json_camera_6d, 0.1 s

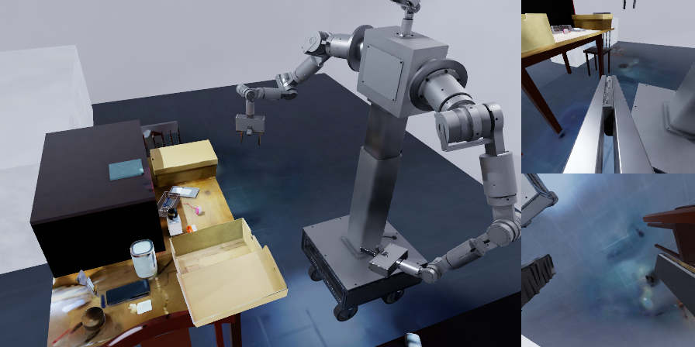R -58 -187 2329, 0 82 57, -99 -8 13, 96. L 459 339 1745, -67 -20 72, 73 -39 57, 0. Base. Camera 1333, 0 -83 -56
{"right": {"position": [-0.058, -0.187, 2.329], "rotation": [-0.152, 0.561, -0.814, -0.988, -0.085, 0.126], "gripper": 0.096}, "left": {"position": [0.459, 0.339, 1.745], "rotation": [-0.161, -0.900, -0.405, 0.728, -0.385, 0.567], "gripper": 0.000}, "base": [0.000, 0.000, 0.000]}

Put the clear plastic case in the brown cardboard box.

{"right": {"position": [-0.058, -0.187, 2.329], "rotation": [-0.152, 0.560, -0.814, -0.988, -0.085, 0.126], "gripper": 0.096}, "left": {"position": [0.458, 0.339, 1.745], "rotation": [-0.163, -0.900, -0.405, 0.727, -0.387, 0.567], "gripper": 0.000}, "base": [0.009, 0.004, 0.000]}
